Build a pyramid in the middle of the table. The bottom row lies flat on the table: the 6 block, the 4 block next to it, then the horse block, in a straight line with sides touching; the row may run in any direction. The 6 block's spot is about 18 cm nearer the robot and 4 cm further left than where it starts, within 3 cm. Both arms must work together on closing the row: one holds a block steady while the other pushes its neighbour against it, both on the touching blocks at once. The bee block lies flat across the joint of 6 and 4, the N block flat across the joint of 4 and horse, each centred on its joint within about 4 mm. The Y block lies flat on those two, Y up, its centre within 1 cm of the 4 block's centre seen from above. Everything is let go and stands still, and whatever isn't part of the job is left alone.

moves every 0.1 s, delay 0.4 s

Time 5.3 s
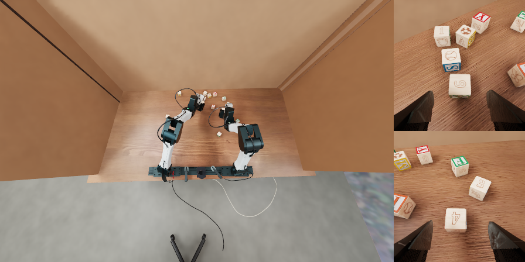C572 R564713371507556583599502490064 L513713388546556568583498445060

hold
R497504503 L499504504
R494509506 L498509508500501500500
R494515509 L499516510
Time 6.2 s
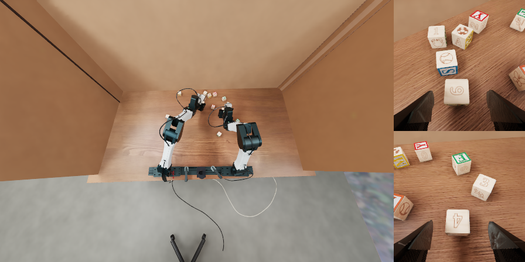C572 R563718374507556582600501490064 L515718390548557566582498442060

R501504504501501501486 L498501505501499500490
R500501502501501501486 L497499505501498499490
R500499502501501501493 L496498504501498499495
R500498501 L496499504
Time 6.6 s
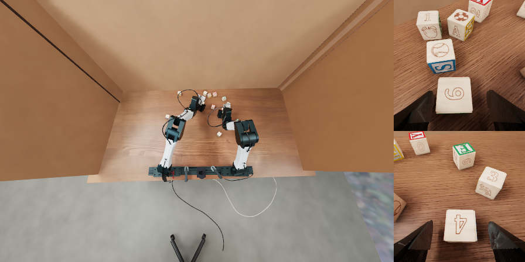C572 R563723375507556582600501490064 L516723391549558565581497442060

L496499504
L496499504
R500499500500501500490 L496499503501499500489
R500500500500500500490 L497499502501499500490
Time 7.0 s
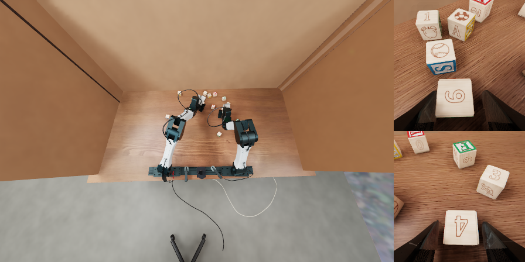C572 R563723375507556582600502490050 L516723391549558565581498442050

R501500500500500500495 L498500501500499500495
L498501501
L498501500
hold
R499500500500500500475 L499500500500499500476
